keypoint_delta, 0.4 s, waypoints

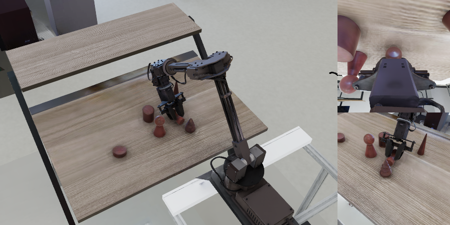R 37 841 767, 37 82 -44, 76 1 65, 19. Camera 865, 1 74 68, 100 -2 0

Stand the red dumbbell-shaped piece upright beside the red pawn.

R481415459518523564513504544
